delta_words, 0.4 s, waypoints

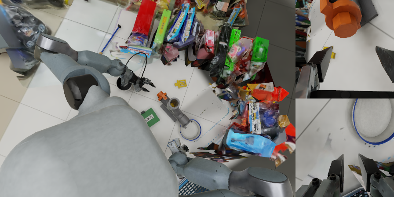R 228 1052 -145, 29 95 14, 85 -32 41, 23. L 26 1059 244, 75 59 -29, -66 67 -34, 65. Camera 1191, 0 99 16, 100 0 0

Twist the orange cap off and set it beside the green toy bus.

R right 0 tipaway 0 open 1 L right 21 down 1 near 17 tipnear 9 tipright 10 open 1
